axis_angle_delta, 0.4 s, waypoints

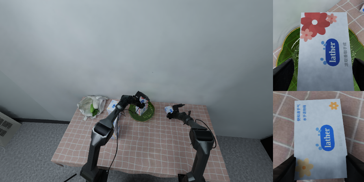R 496 -262 24, 54 16 -82, 27 -96 0, 55. L 505 33 164, 44 -39 -80, -66 -75 1, 77. Camera -43 29 962, 65 4 -76, 7 -100 1

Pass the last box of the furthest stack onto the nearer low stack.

right position: -0.6 0.8 2.3; rotation: -0.08 -0.08 0.99 4.2; gripper: 1.5
left position: -1.1 0.5 1.7; rotation: -0.10 0.21 -0.97 1.6; gripper: 9.9
